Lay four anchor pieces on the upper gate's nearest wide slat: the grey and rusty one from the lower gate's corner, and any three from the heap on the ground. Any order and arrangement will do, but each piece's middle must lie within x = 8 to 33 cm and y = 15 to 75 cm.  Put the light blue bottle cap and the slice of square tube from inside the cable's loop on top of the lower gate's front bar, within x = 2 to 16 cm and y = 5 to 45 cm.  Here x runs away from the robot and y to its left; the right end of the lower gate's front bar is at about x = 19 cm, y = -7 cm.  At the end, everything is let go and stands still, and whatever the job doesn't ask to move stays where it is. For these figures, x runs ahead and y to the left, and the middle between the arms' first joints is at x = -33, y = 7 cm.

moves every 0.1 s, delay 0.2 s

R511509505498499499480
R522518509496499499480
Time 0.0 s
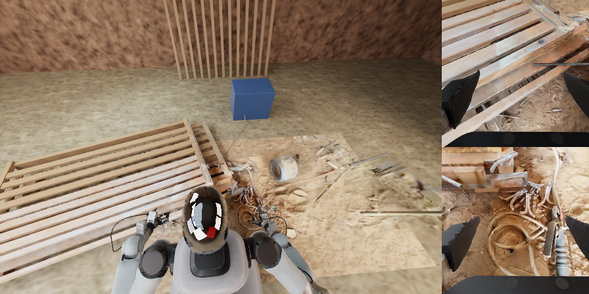C551 R565828348473559576595502532092e601730220 L400787343518558579597502477092e403732194

R528520511495499498485
R529521511495499497480
R529521513496499497484
R527521511496499498489
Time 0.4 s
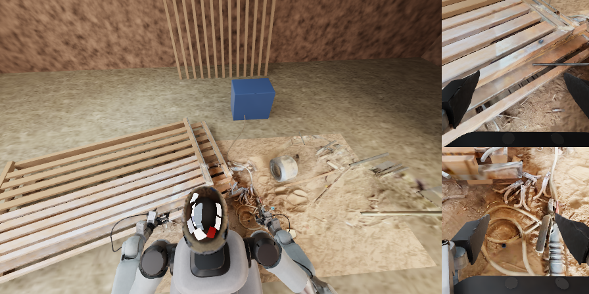C551 R574836352473564571594502534069e604732226 L400787343518558579597502477092e403732194

R527522510495499498487
R528523511494499498489
R527521511495499498492
R528521511496499497500
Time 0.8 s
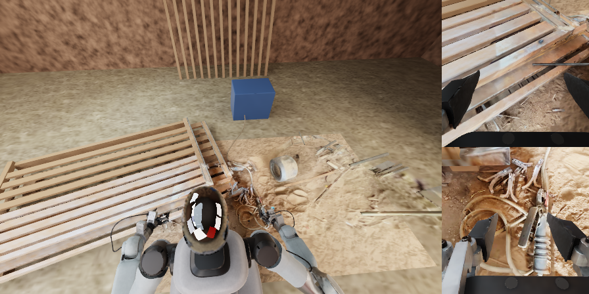C551 R584844356473570566594503535050e608736234 L400787343518558579597502477092e403732194

R529523510495499498500
R528521510495499498500
R529521511495500497500
R528523511495499497500
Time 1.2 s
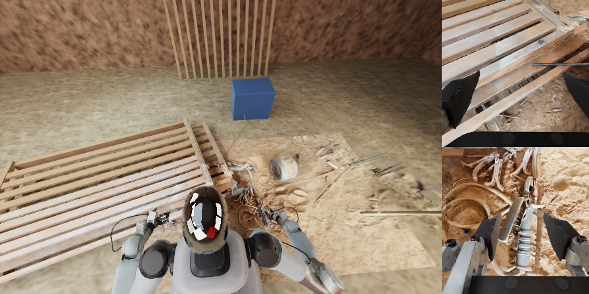C551 R595852361474574561593502537048e611739244 L400787343518558579597502477092e403732194

R527521511495499498500
R528522511495499498500
R529523511495499497500
R528522510495500497500
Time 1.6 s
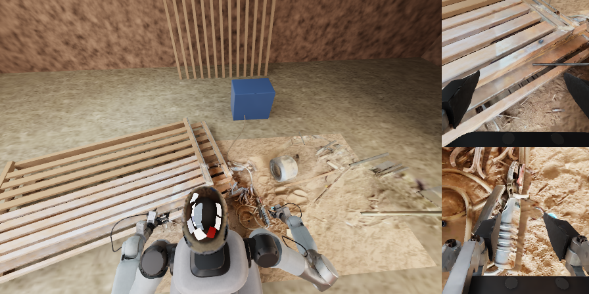C551 R604860364475579556592503538048e612743253 L400787343518558579597502477092e403732194

R528522510495500498500
R527523510496500498500
R525521510496500498500
R515514506497500499500
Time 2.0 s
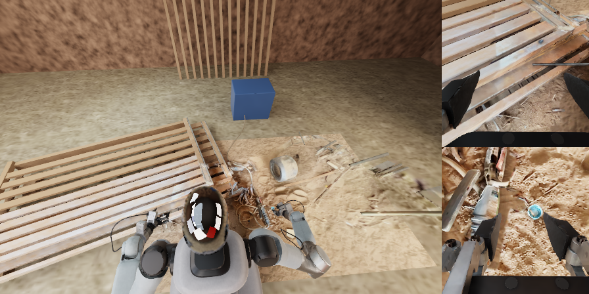C551 R616870369477584550592502540048e610749265 L400787343518558579597502477092e403732194

R509513505
R505516503499500499500
R504516503
R503512504
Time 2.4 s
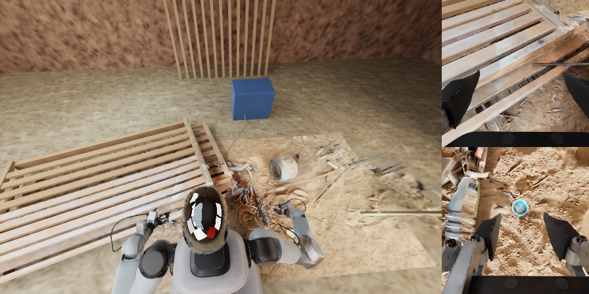C551 R620876371478585547592502540048e608753273 L400787343518558579597502477092e403732194

R503510502
R502508501499500500500
R502507501
R501507502
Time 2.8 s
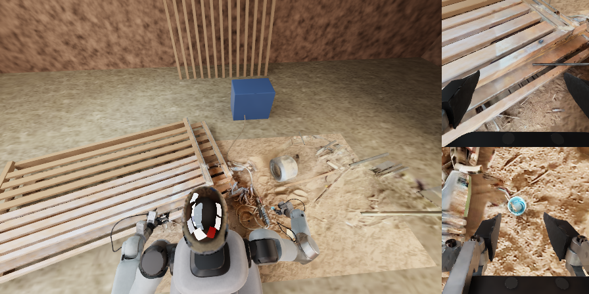C551 R621880372478586547592502540048e605756277 L400787343518558579597502477092e403732194

R501507501
R501506501
R501503501
hold
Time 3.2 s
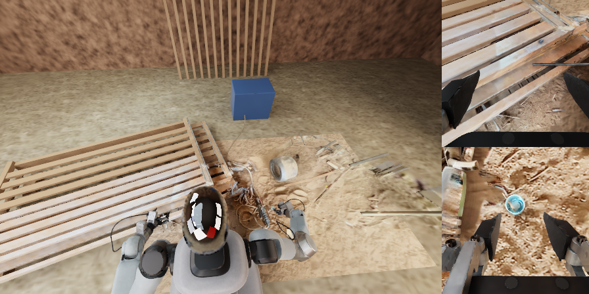C551 R622883373478586547592502540048e604757279 L400787343518558579597502477092e403732194

hold
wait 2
R494508502
R489514503
R490512502
